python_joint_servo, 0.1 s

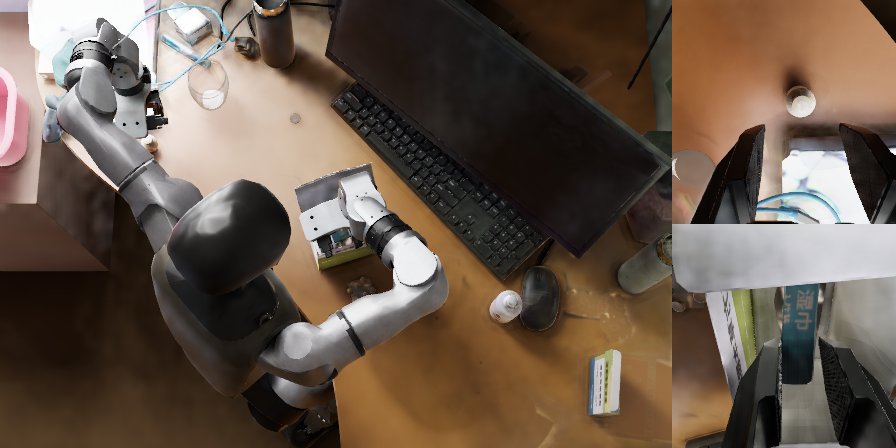R joints -102 -32 101 -9 11 18 61, 230 -8 62, -1 0 -100, 40 91 -1, 20. L joints -62 110 -97 32 20 -78 -27, 80 360 76, -15 -20 -97, -82 58 0, 45. Camera -62 -281 1528, 18 20 -96, 74 -67 0
right.servo_j([-1.786, -0.553, 1.755, -0.156, 0.199, 0.309, 1.069])
right.gripper.move(0.020)
left.servo_j([-1.087, 1.913, -1.688, 0.566, 0.345, -1.363, -0.473])
left.gripper.move(0.045)

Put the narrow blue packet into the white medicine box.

right.servo_j([-1.774, -0.540, 1.771, -0.152, 0.183, 0.324, 1.052])
right.gripper.move(0.010)
left.gripper.move(0.047)
